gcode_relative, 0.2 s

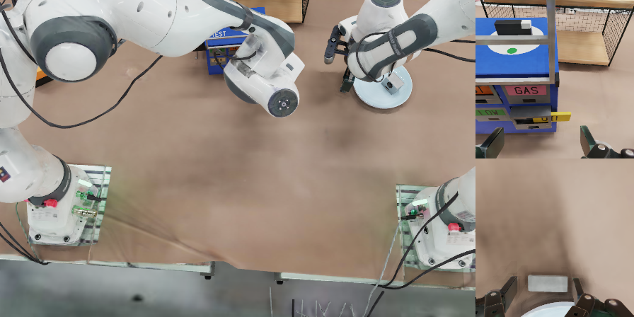R 403 -287 14, 0 0 -100, 96 -27 0, 65. L 398 -19 92, 73 12 -67, 16 -99 0, 82. Camera -250 19 1061, 34 2 -94, 6 -100 0

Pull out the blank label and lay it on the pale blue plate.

T1 G91 G1 X0.5 Y0.1 Z0.0 A0.0 B0.0 C0.0 S66.0
T2 G91 G1 X0.0 Y0.0 Z0.0 A0.0 B0.0 C0.0 S82.8
